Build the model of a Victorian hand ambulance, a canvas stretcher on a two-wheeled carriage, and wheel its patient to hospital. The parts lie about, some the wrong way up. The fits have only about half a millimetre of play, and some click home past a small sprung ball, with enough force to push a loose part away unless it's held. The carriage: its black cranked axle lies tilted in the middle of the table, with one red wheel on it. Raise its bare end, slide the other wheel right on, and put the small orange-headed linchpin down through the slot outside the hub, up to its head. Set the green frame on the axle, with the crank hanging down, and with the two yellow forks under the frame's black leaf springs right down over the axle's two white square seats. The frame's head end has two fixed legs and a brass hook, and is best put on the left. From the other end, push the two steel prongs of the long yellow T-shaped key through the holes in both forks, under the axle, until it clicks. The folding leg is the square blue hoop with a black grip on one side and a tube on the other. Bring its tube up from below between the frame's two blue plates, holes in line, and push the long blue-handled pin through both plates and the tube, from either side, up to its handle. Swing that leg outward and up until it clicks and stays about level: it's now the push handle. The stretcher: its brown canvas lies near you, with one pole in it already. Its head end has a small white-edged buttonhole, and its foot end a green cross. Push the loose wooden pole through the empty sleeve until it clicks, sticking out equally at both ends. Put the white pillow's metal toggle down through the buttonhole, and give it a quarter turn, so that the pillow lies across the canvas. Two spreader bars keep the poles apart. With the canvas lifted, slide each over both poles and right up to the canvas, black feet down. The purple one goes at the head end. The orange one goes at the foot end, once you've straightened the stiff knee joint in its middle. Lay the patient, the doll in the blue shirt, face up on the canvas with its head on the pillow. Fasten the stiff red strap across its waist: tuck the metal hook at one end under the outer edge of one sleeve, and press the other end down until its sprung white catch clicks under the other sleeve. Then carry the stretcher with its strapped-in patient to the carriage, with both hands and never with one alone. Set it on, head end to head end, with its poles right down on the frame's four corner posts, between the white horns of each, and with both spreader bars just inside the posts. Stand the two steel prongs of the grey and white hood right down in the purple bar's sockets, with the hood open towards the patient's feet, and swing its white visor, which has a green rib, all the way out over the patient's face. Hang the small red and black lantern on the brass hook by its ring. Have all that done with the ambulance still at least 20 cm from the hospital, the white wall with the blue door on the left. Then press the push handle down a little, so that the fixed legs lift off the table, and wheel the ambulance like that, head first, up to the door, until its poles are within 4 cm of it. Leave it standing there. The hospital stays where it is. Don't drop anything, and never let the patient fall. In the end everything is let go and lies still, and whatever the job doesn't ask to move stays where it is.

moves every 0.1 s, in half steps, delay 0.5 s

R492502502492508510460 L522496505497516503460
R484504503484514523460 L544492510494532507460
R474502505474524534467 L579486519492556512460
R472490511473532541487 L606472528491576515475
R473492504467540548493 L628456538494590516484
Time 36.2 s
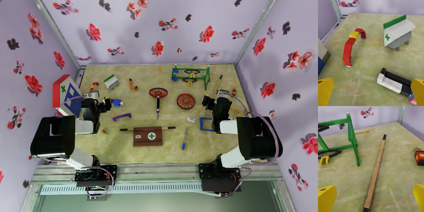C559 R586689377521538590597505475094 L414692375482542589598505518094

R475506494458544552500 L636450536494596516500
R473516484449548557500 L639456529492600517500
R467522482444550559500 L641468519489602518500
R460536476438550562500 L640480512486602517500
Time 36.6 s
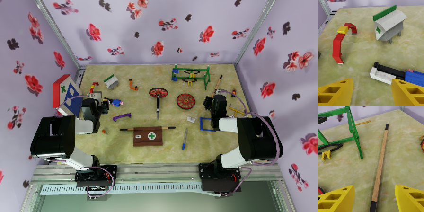C559 R581691378520550584594515469042 L421695375496548587600509500034

R453546469433548566500 L639496504480602518500
R448544464431548569500 L633504496477600517500
R444534464432548571500 L627502490477598517500
R444528464432548571500 L618500483478592515500
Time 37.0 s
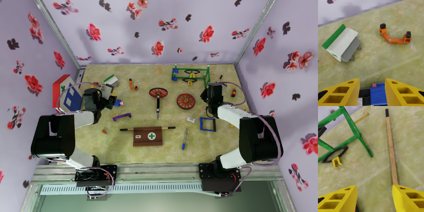C559 R576687382518567572580532449042 L439686383530551581588517456030

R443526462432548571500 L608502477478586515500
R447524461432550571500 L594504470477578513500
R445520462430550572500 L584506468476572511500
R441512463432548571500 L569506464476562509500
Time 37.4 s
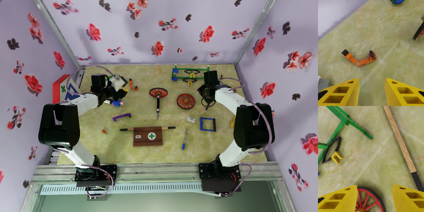C559 R567691384502589545552538423042 L461683391559561553552521417030

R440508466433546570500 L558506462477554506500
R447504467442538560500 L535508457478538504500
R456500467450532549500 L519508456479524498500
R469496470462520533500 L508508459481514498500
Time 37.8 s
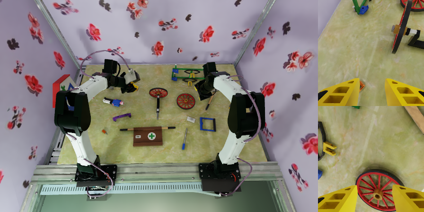C559 R561694385482595526525530408042 L474682394567568530521521405030

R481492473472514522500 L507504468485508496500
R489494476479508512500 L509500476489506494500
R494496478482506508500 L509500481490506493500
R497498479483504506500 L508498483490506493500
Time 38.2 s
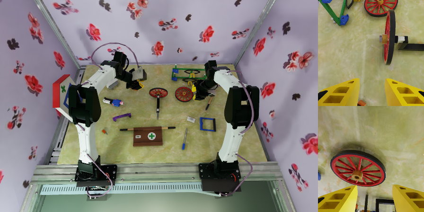C559 R554696384457590509500510401042 L481682393568572513501517401030

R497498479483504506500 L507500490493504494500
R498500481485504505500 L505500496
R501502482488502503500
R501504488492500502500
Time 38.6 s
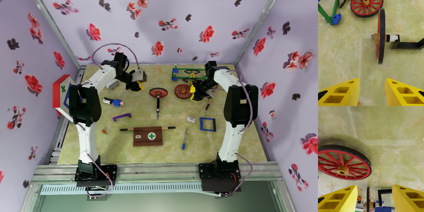C559 R552695383453588507497507400042 L481682391568572510499514401030

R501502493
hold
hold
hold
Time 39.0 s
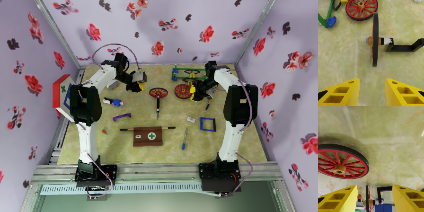C559 R552695381451587503495501400042 L482682389570571506498511401030

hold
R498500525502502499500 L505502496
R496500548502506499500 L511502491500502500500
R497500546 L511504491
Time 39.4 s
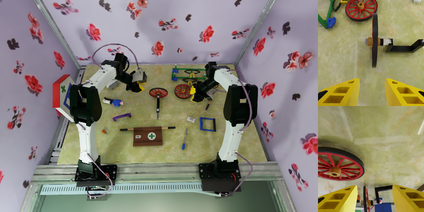C559 R552695381450587501495499400042 L482682389570571506498511401030

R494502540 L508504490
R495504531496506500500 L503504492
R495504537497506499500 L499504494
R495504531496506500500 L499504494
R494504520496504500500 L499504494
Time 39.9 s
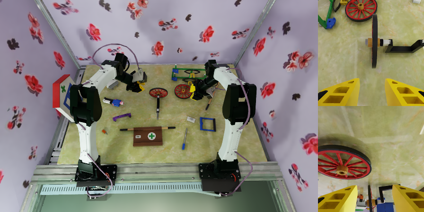C559 R551695387450587504494501400042 L483682388571571505496511401030

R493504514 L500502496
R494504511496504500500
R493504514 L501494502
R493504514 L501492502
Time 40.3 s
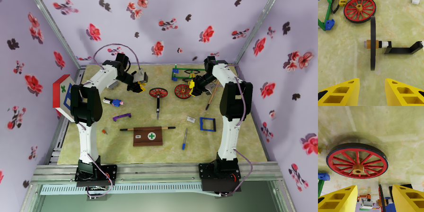C559 R551695393450587505492501400042 L483682388570571505496511401030

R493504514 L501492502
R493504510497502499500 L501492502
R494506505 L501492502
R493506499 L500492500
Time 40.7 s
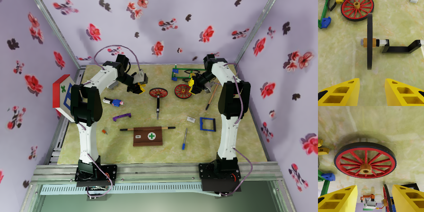C559 R551695396450586505490501400042 L483684387570571504496509400030

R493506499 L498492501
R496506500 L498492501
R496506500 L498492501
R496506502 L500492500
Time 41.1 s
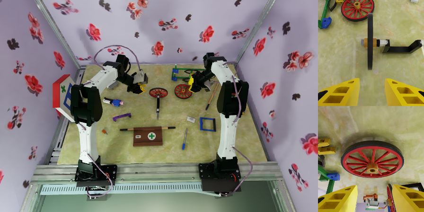C559 R551694398450586506489501401042 L483684387570571504496509401030

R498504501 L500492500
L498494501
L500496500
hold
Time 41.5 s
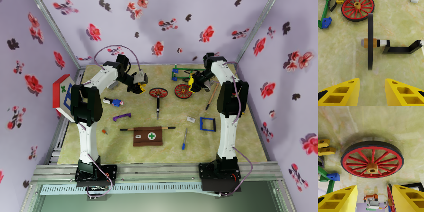C559 R551695398450586506489500401042 L483684387570571504496510401030

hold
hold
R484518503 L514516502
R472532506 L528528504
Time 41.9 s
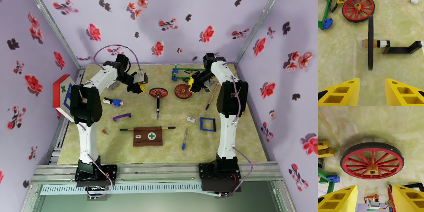C559 R551695398450587505488499401042 L483683388570571505496510401030

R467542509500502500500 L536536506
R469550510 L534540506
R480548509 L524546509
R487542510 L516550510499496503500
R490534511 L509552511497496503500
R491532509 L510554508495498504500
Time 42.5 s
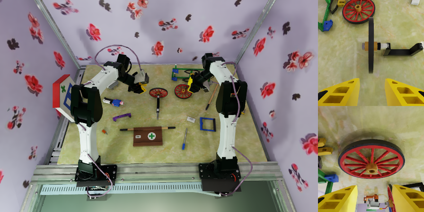C559 R547697399450586505489499401042 L487683387571570505496511401030

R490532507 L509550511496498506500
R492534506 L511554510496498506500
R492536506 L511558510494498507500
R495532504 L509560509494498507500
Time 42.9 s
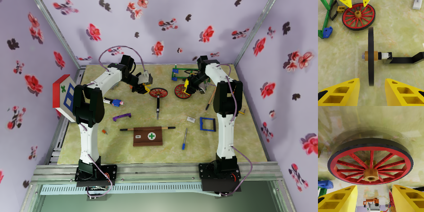C559 R544701399450586504488498401042 L490685387572569506496513401030

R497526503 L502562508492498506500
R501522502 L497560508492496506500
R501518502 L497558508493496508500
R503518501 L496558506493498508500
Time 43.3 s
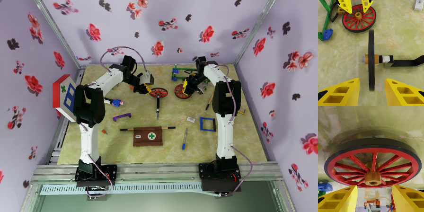C559 R543704400450586505488498401042 L493684388573568507496515401030

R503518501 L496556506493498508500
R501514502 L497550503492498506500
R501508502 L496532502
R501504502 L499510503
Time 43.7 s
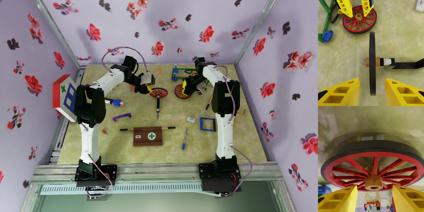C559 R542705400449586505487498401042 L493685388573568507496515401030

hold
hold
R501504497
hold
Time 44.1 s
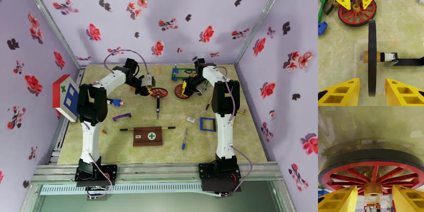C559 R542706400450586506487499401042 L493692389570571505497511401030

R501502497
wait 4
R501502497500500500460 L500498500502500499470
R499502498500500500460 L500498500500500500470
R502504495497500499479 L500498500500500500488
R502504495497500499480 L499498498500500500493
R502502495497500499480 L500498500500500500493
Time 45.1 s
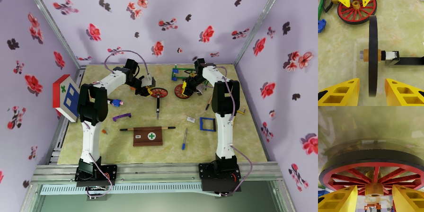C559 R542707400450586506487499401042 L493692389570571506497511401030

R502504495 L500498500500500500493
R502502495
R502502495
R502502495
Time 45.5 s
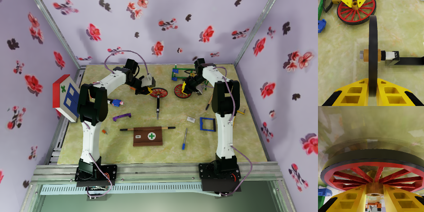C559 R542706401449586507487500401021 L493692389570571506497511401008

R502504495
R502504495
R502502495
R502502495
R502502495
R502504495
R502504495
R502502495
R502502495
R502502495
R502504495 L500476500
R502504495 L500452500
R502504495 L493434514496496500493
R502504495 L490422527489492496493
R502502495 L490426535483490492493
R502502495 L484442532476488491493
R502504495 L482468513475490494493
R502502495 L489482494479494492493
R502502495 L496486482483498492493
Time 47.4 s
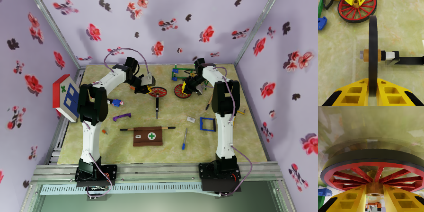C559 R542706401449586507487500401021 L492687391568573506498510401008

R502502495 L504480485489500490493
R502502495 L507478492493500490493
R502502495 L509476496497500488493
R502502495 L508476498499500487493
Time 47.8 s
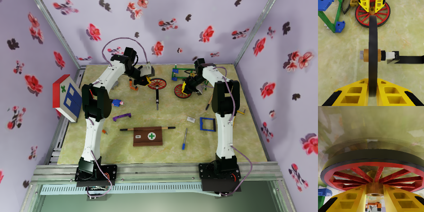C559 R542706401449586507487500401021 L490682397567574506503506400008

R502504495 L507480497499500487493
R502502495 L505482497500502491493
R502502495 L502486499499500494493
R502502495 L500488500
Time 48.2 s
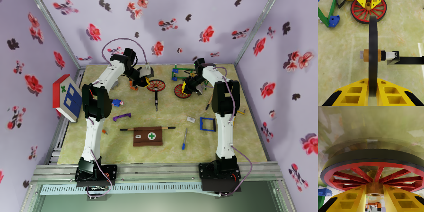C559 R542706401449586507487500401021 L490682396566575504504502400008

R502502495 L498490501
R502502495 L499492503
R502502495 L501492502
R502502495 L500494500
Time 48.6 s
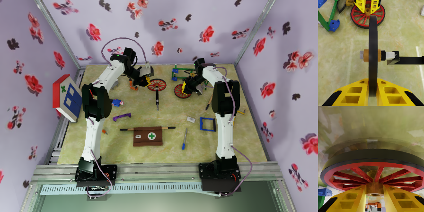C559 R542706401449586507487500401021 L491681395569572502503500400008

R502502495 L501492502
R502502495 L500494500
R502502495 L500494500
R502504495 L500496500
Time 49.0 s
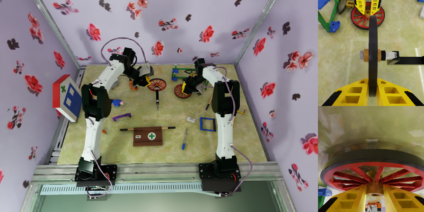C559 R542706401449586507487500401020 L491680395570571502504499400008

R502502495 L500496500
R502502495 L500496500
R502504495 L500496500
R502502495 L500496500
R502502495
R502502495 L500496500
R502502495 L500496500
R502502495
R502502495
R504476494
R503448492
R515414471
R527380453
R527350426511490491490
R517324408526480484490
R499336402542464472490
R479362406553450462490
R458400409558440454490
R455422422561438450490
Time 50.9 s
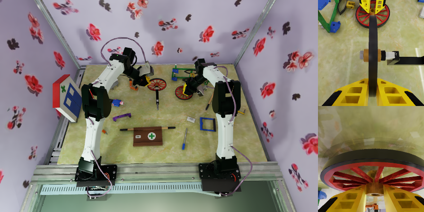C559 R544702394452588501488495401020 L491680395570571502504499400008

R461426439567440449490
R466422454572442451490
R463420462575442452490
R460420466576444454490
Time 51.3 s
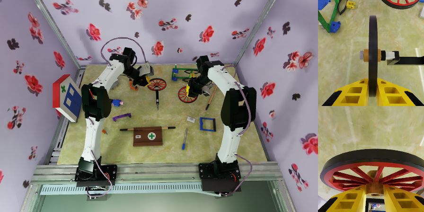C559 R540684371470595507514511402020 L491680395570571502504499400008

R458422466576444454490
R457422469574446455490
R453422471575446457490
R452424472576446459490
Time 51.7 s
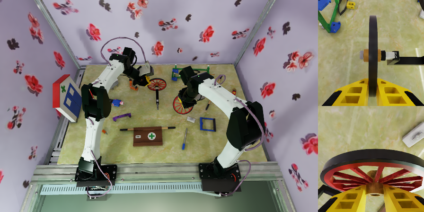C559 R533681356491597523551524418020 L491680395570571502504500400008

R449426471574448459490
R445426472574448459490
R438430476573450462490
R436438477573450462490
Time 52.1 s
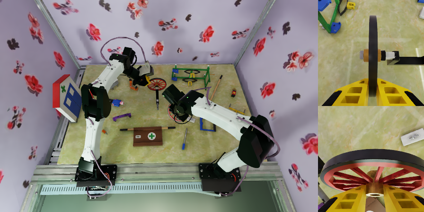C559 R524679343503588547582524449020 L491680395570571502504500400008

R434472506562460472490
R433506535552470478490
R437526564536486492490
R439526579528494504490
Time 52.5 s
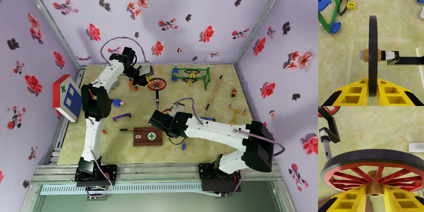C559 R517677333504574567597512481020 L491680395570571502504500400008

R446494584523500516490
R454470583520500519490
R462452561518500520490
R466450542515498517490
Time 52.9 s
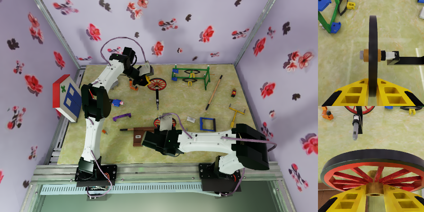C559 R510685332501559581600493504020 L491680395570571502504500400008

R470456525511498515490
R474460521510500513490
R476460520509500514490
R476460520509500514490
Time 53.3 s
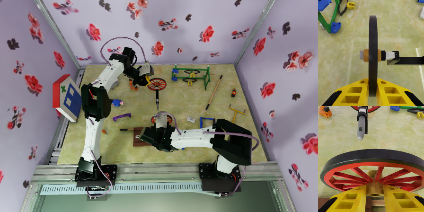C559 R507690341501555583600493504020 L490680395570571503504500400008

R480462518509502514490
R481466515508502512490
R484470509507502510490
R492480506505500506490
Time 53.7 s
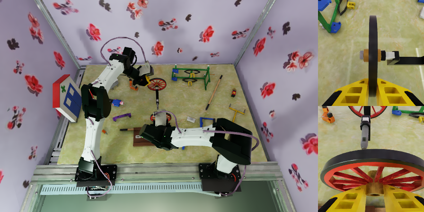C559 R505689342499554584600494505020 L490680395570571503504500400008

R499488503
R503492501
R504492500
R504494500
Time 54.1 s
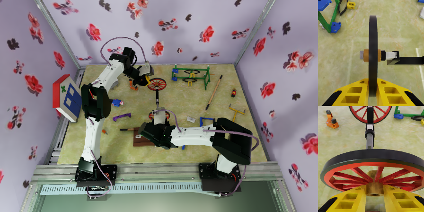C559 R502686344497552585600498505020 L490680395570571503504500400008

R504494500
R504496500
hold
R504502498
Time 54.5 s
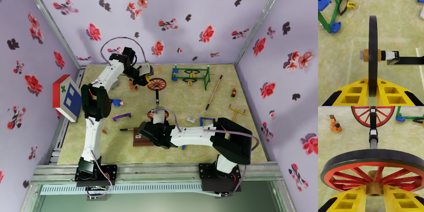C559 R502686344496551586600499505020 L490680395570571503504500400008

R504504498
R504506498
R504506498
R504506498
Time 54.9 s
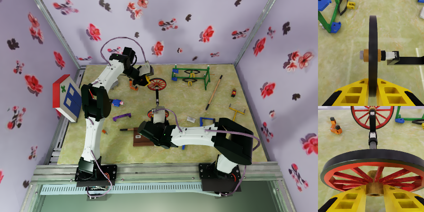C559 R502684345496550586600500505020 L490680395570571503504500400008

R504506498
R502504499
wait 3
R499502503
R497502508
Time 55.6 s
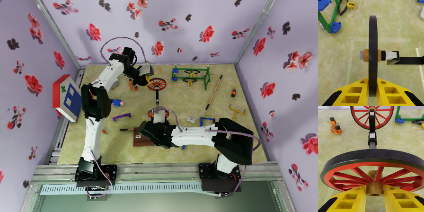C559 R503684344496550586600499505020 L490680395570571503504500400008

R496500511498498501490
R492500512
R490502511498494501490
R487502510496494502490
R486504509496494502490
R486506509496494502490
R485506507496494502490
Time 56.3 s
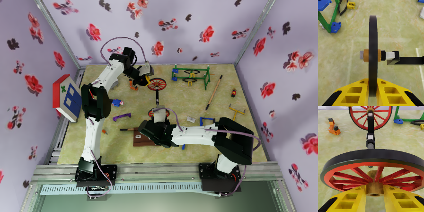C559 R503684346497550587600499504020 L490680395570571503504500400008

R484506509495494503490
R485506511495496504490
R486504513497496503490
R485504516
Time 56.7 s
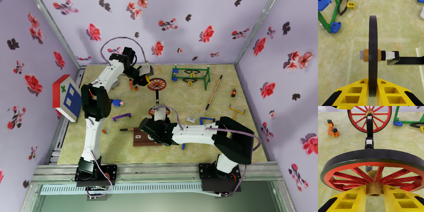C559 R504684348497550587600498504020 L490680395570571503504500400008

R485502516
R484502514498498505490 L502500495
R484502512499500507490 L502500495
R485502511 L500500496
